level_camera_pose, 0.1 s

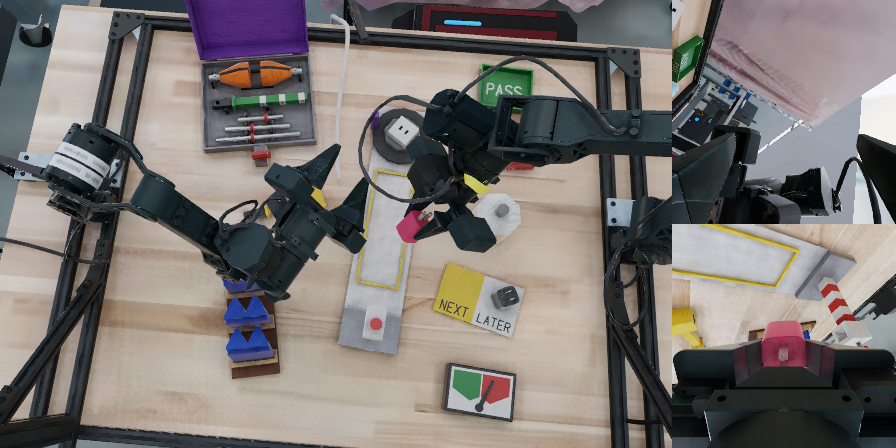R 123 810 220, -55 72 -43, 31 -30 -90, 33. L 22 757 286, 57 -8 82, -51 -81 28, 80. Camera 964, 0 97 26, 100 0 0
R531703305445572457531470410033 L506689321557492582449419528080

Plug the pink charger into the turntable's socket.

R529694311434559454528463411028
